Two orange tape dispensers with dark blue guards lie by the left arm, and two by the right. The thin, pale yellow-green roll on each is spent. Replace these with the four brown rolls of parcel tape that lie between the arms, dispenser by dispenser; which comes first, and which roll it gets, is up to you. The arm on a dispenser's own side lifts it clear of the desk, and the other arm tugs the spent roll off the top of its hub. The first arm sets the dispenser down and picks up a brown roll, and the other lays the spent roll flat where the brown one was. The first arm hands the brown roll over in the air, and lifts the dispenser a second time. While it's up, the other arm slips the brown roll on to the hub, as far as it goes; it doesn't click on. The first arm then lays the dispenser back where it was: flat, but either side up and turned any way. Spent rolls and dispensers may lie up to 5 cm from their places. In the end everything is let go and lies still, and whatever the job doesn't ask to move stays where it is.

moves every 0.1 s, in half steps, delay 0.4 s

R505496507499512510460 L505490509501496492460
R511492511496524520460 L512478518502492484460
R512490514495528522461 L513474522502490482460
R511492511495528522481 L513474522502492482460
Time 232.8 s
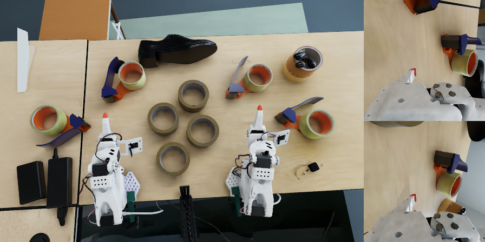C575 R554657291512567573506573432115 L449659284492573568495568426115

R511494511497528522493 L514476518502490482460
R513494510497530522500 L516478516500490480462
R513494508497530522500 L516482516498490480478
R511496507499530522500 L516482516498488480490
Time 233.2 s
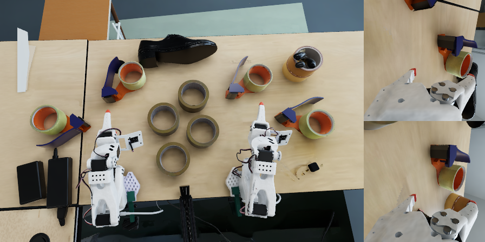C575 R556656293515571569487570430072 L450656287494574567507568427067

R511496507499530522500 L517484512496488479500
R512498503497530522500 L517486508494488481500
R512498503498532520500 L517488508494488481500
R512498503500532520500 L517490508494486481500
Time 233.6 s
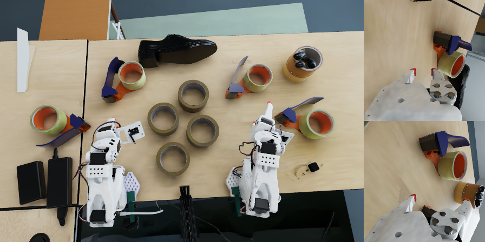C575 R559654295519575563458564436069 L452652290499575566525565428023

R514496504500532520500 L517490508492486481500
R514498502498534520500 L517490508492486481500
R512498501500534520500 L517490508492486483500
R512500501500534520500 L517492506492486483500
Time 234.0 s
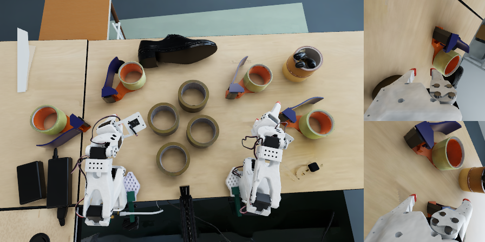C575 R562653296521578559439558446069 L454650292502576565539559430022

R512500501500534520500 L517490506492486483500
R512500501500534520500 L519492506492486483500
R512500501500534520500 L519492506492484483500
R512498499500534518500 L519492506492484483500
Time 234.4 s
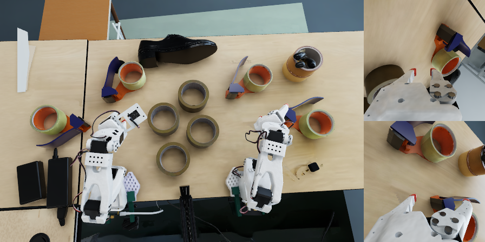C575 R565652297524580555420548464069 L456648293505579562554550432022

R512500499500534518500 L519492506492484483500
R512500499502534518500 L519494506492486483500
R512502499502534518500 L519494506492484485500
R512500501502536518500 L522494505490484485500
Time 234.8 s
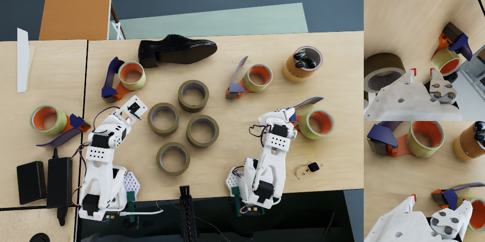C575 R568652298526583550408537487069 L459647295508581558568539438022

R512502499500536518500 L522494505492484485500
R512500501502534516500 L522494505492484485500
R512502501502534516500 L520496504492484487500
R512502499502532514500 L520496504492486487500
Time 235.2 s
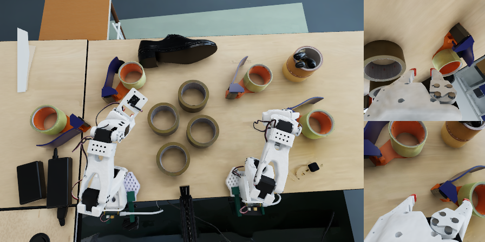C575 R572651298527585545404525511069 L462645296510583555579527445022

R506502499501522510500 L516498504493492491500
R506502499501522510500 L516498504493490491500
R508504499500528514500 L520498502491486489500
R506504499499522510500 L518498502495492491500
